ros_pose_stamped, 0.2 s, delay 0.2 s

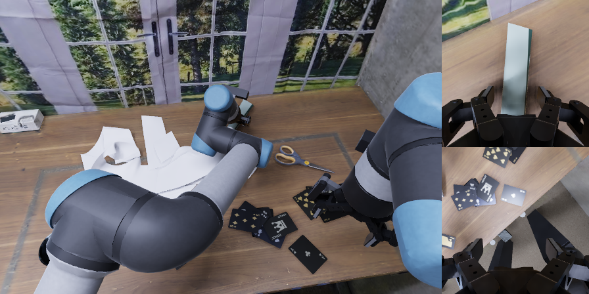R 327 -247 304, -1 2 -100, -68 -73 -1, 85. L 871 -168 35, 47 -29 -83, -53 -85 0, 60. Camera 163 -4 775, 62 -10 -78, -15 -99 0
right_pose: {position: {x: 0.3271, y: -0.2466, z: 0.3044}, orientation: {x: -0.930, y: 0.368, z: 0.010, w: 0.009}}
right_gripper: {position: 0.0849}
left_pose: {position: {x: 0.8706, y: -0.1680, z: 0.0350}, orientation: {x: 0.920, y: -0.261, z: 0.281, w: 0.080}}
left_gripper: {position: 0.0596}

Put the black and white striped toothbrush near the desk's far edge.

left_pose: {position: {x: 0.8300, y: -0.1193, z: 0.1158}, orientation: {x: 0.920, y: -0.261, z: 0.282, w: 0.081}}
left_gripper: {position: 0.0604}
